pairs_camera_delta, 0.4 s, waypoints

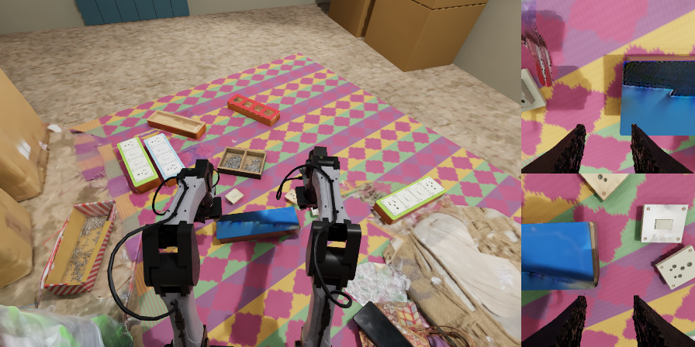R 162 114 884, -3 54 84, 100 -6 8, 40. L -176 159 883, 0 59 80, 99 -10 8, 39. Camera 881, 0 -65 -76

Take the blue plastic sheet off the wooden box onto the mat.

R: position x=-4 y=+4 z=+36 rotation rx=-3.2 ry=-0.6 rz=-2.4 grip=-14 | L: position x=+2 y=+8 z=+22 rotation rx=-0.5 ry=-0.8 rz=-0.2 grip=-14
